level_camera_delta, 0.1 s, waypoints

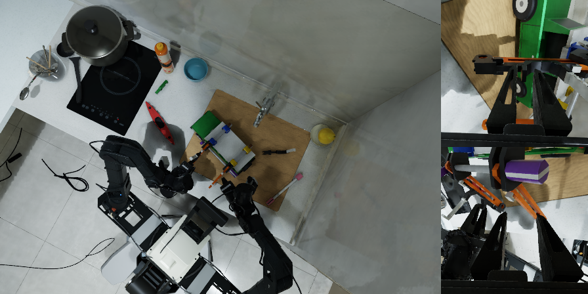R 30 1286 63, -31 73 61, 48 68 -56, 30. L -116 1334 146, 40 66 64, 48 -74 47, 15. Camera 1458, 1 99 16, 100 -1 0

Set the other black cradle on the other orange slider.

R532497504505495492499 L495489491500500500501
